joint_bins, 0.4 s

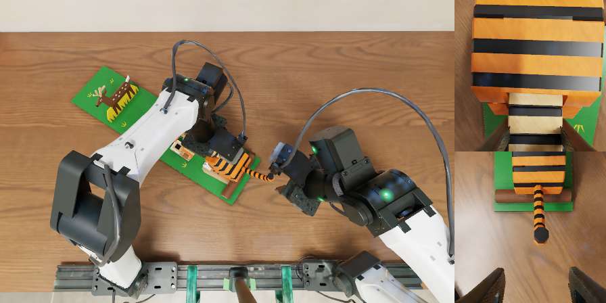R joints 30 62 52 -54 -15 -25, 199 -96 189, 26 41 -87, 84 -54 -1, 46. L joints -27 110 84 -63 11 96, 311 67 106, -6 -17 -98, -85 52 -4, 31. Camera 65 33 784, 33 -1 -95, -1 -100 0

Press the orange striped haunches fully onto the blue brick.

127 124 94 180 118 130 127 128 128 128 128 128 128 0
